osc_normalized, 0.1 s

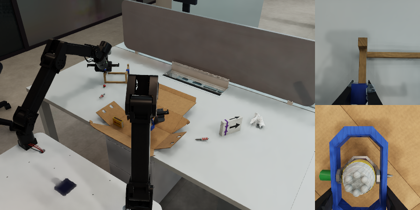R 354 -58 47, 24 29 -93, 74 -67 -1, 60. L 601 427 50, 54 36 -76, 56 -83 0, 17. Camera -411 -663 833, 67 48 -57, 58 -81 0

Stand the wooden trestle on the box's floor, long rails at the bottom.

[-0.004, -0.006, 0.069, -0.005, 0.002, -0.001, -0.14, 0.004, -0.002, 0.001, 0.001, -0.004, 0.000, 0.86]
